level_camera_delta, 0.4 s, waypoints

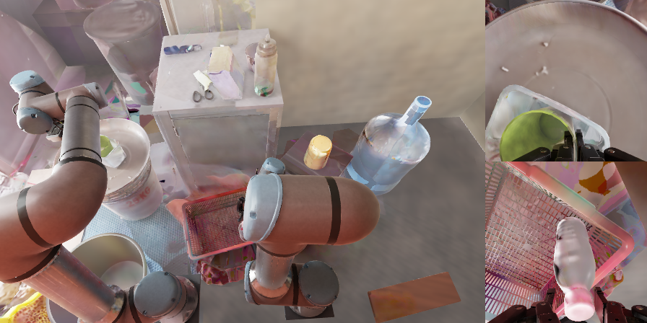R -13 1027 372, -35 86 -36, 75 2 -67, 46. L -598 773 587, 9 100 -1, -99 9 -5, 6. Camera 1202, -2 83 55, 100 2 0

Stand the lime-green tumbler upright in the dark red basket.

R501499499499500500499 L500500500500500500494
